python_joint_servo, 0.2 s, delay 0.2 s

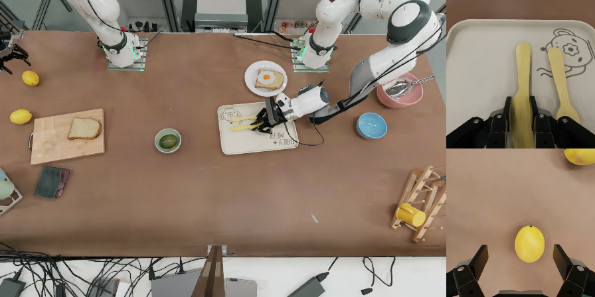R joints -33 2 -38 -143 15 141 -115, 164 -953 125, 10 8 -99, 53 -85 -1, 88. L joints 35 58 -45 -139 53 192 37, 420 175 21, 7 -72 -69, -99 -11 1, 25. Camera 884 8 1035, -33 1 -95, 0 100 1
right.servo_j([-0.570, 0.040, -0.672, -2.489, 0.269, 2.464, -2.015])
right.gripper.move(0.088)
left.servo_j([0.607, 1.004, -0.786, -2.423, 0.927, 3.348, 0.638])
left.gripper.move(0.025)

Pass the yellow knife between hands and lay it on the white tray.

right.servo_j([-0.605, 0.173, -0.665, -2.430, 0.393, 2.511, -2.112])
left.servo_j([0.612, 0.982, -0.789, -2.436, 0.924, 3.347, 0.632])
left.gripper.move(0.000)
